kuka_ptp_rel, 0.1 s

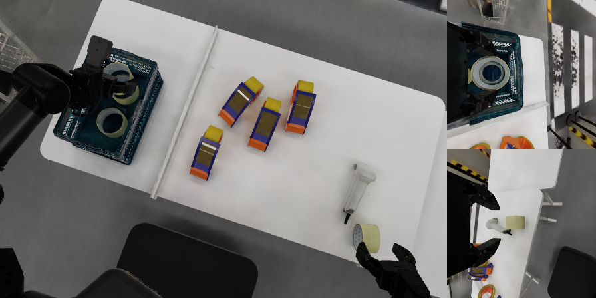R joints -51 -103 92 -110 101 -15 -4, 315 -509 145, 48 12 -87, -24 97 0, 80. L joints -42 48 -42 -80 78 55 23, 569 336 119, 50 -5 -87, -10 -100 0, 85. Camera 235 -78 1293, 18 4 -98, 30 -96 1

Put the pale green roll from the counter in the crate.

R: GRIP(80.1)
L: PTP_REL {A1 0.22, A2 -0.49, A3 -0.64, A4 1.01, A5 -0.82, A6 -0.84, A7 -0.80}
L: GRIP(43.3)
